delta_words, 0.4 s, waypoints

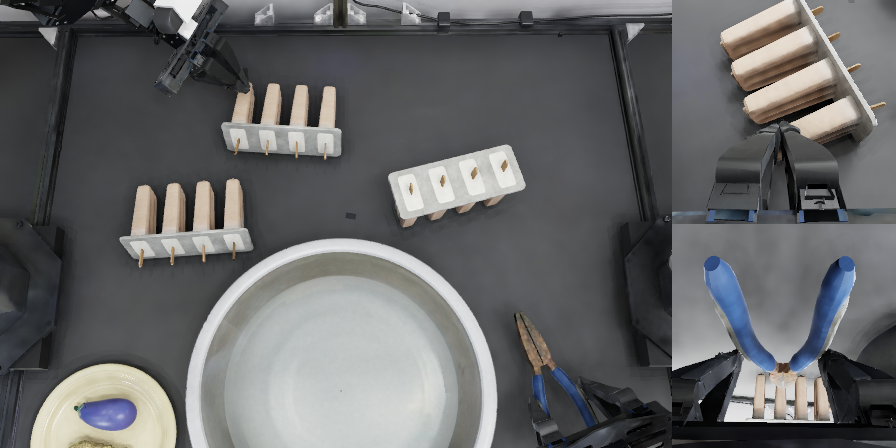R 255 732 19, -19 82 54, -94 1 -35, 59. L -138 741 443, 74 59 -34, -41 -1 -91, 0. Camera 795, -1 95 30, 100 1 0

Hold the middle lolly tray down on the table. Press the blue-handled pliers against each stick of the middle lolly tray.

R left 2 up 13 near 1 tipnear 1 cw 1 tipleft 1 close 41 L left 1 down 3 near 1 tipleft 1
